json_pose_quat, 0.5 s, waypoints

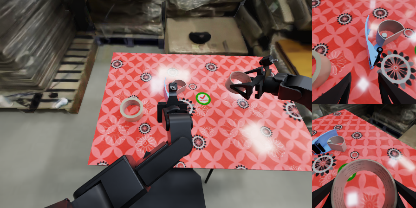R 562 -323 141, 60 60 -53, 70 -71 0, 82. L 482 -36 87, 72 6 -69, 5 -100 -3, 45. Base. Camera 214 27 576, 49 -3 -87, -2 -100 2
{"right": {"position": [0.562, -0.323, 0.141], "rotation": [0.187, -0.808, -0.332, -0.449], "gripper": 0.082}, "left": {"position": [0.482, -0.036, 0.087], "rotation": [0.025, -0.919, -0.015, -0.392], "gripper": 0.045}, "base": [0.000, 0.000, 0.000]}

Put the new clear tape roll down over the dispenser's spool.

{"right": {"position": [0.562, -0.322, 0.141], "gripper": 0.041}, "left": {"position": [0.484, 0.080, 0.104], "rotation": [-0.033, -0.964, 0.157, -0.211], "gripper": 0.044}}
